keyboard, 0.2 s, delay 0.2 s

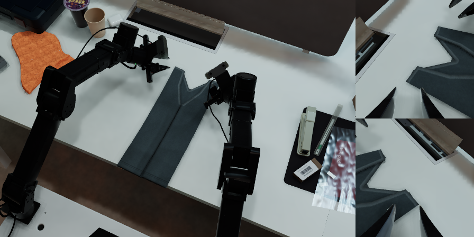R 141 1196 829, -32 52 79, 85 -21 48, 31. L -34 1195 913, 80 56 21, 11 21 -97, 32. Camera 1253, 0 87 50, 100 -1 0

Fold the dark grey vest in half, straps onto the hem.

R> d1 s1
